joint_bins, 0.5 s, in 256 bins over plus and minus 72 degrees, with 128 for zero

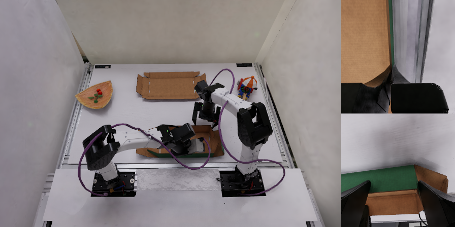R joints 25 108 81 -62 -1 38, 278 -145 45, 0 0 -100, -21 -98 0, 85. L joints -67 95 61 -32 11 21, 119 -18 33, -1 -43 -90, -100 0 2, 2. Camera -181 18 937, 51 1 -86, 0 -100 -1

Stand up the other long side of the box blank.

129 129 127 127 129 128 248 128 128 128 128 128 127 0
